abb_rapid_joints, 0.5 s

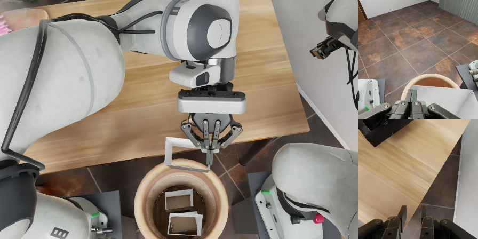R joints -18 -32 -8 -164 16 139 -70, 352 -415 216, 24 17 -96, 56 -83 0, 26. L joints -24 -4 -29 -128 -33 85 149, 81 -69 295, -75 12 -65, 19 98 -4, 3. Camera -59 15 1013, 31 -4 -95, -13 -99 0
T_ROB_R: MoveAbsJ [-18.2,-32.4,-7.6,-164.2,15.6,139.3,-70.3], vmax, fine, tool0;
T_ROB_R: g_MoveTo 25.7;
T_ROB_L: MoveAbsJ [-24.0,-3.5,-29.3,-127.7,-33.5,85.4,148.8], vmax, fine, tool0;
T_ROB_L: g_MoveTo 2.7;

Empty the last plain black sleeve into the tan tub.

T_ROB_R: g_MoveTo 26.5;
T_ROB_L: MoveAbsJ [-24.7,6.3,-30.4,-138.2,-36.7,96.5,151.6], vmax, fine, tool0;
T_ROB_L: g_MoveTo 0.0;
